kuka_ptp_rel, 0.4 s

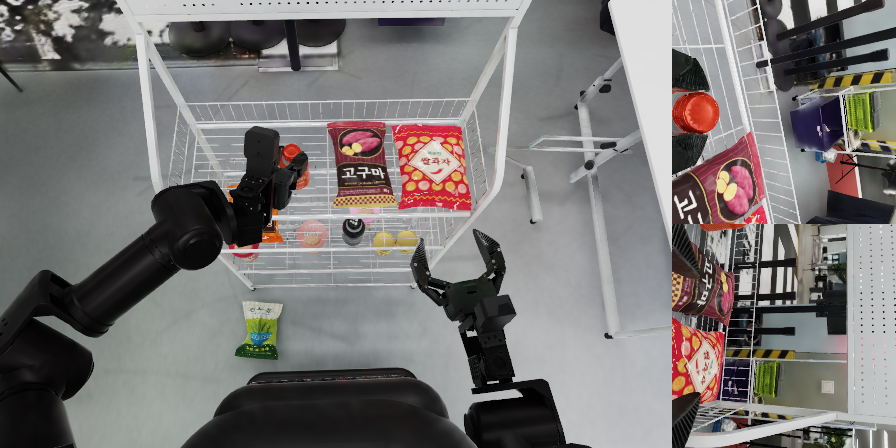R joints 46 -8 -2 -134 -6 5 4, 397 -222 185, 98 14 -13, 14 -99 2, 97. L joints -40 38 -56 -106 78 35 46, 582 66 144, 77 -23 -59, -29 -96 0, 37. Camera 161 -9 915, 32 -1 -95, -3 -100 0

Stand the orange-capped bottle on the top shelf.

L: PTP_REL {A1 -0.07, A2 -3.50, A3 0.64, A4 6.86, A5 -4.61, A6 0.14, A7 -4.95}
L: GRIP(0.0)
